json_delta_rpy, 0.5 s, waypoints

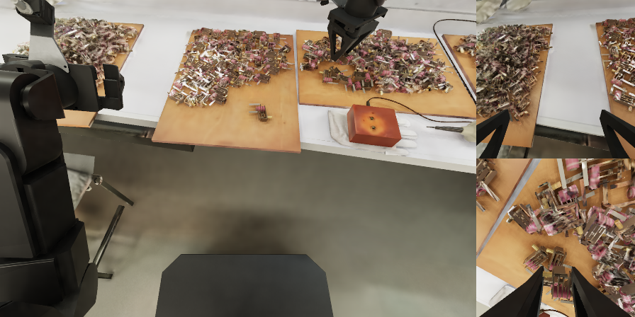R 677 -214 60, -1 0 -100, 57 -82 0, 29. L 530 287 108, 84 8 -54, 0 -99 -13, 99. Base. Camera 219 23 366, 50 0 -87, 0 -100 0

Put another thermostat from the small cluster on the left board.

{"right": {"position": {"x": -61.0, "y": 135.9, "z": 2.3}, "rotation": {"roll": 0.2, "pitch": -1.0, "yaw": -1.8}, "grip": 0.23}, "left": {"position": {"x": 0.1, "y": 0.2, "z": -0.3}}}
